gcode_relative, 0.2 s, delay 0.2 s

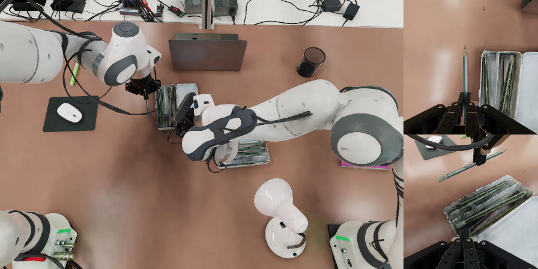R 422 116 36, 30 61 -74, 91 -43 1, 1. L 514 237 87, 2 3 -100, 17 -99 -3, 6. Camera -23 14 965, 39 0 -92, 3 -100 1

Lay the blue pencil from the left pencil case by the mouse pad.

T1 G91 G1 X0.0 Y0.0 Z0.0 A0.0 B0.0 C0.0 S0.2
T2 G91 G1 X-2.8 Y27.9 Z-1.6 A-0.1 B0.2 C-0.2 S0.0
